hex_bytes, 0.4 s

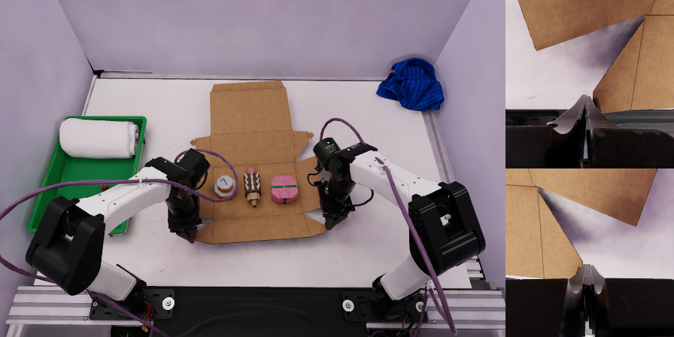R 193 890 374, -10 99 -3, 99 10 11, 0. L -159 892 339, 7 100 -1, 99 -7 11, 0. Camera 943, 0 85 52, 100 0 0

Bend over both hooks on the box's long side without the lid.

7FD7FC807800800800FFF80680A803800800800FFF
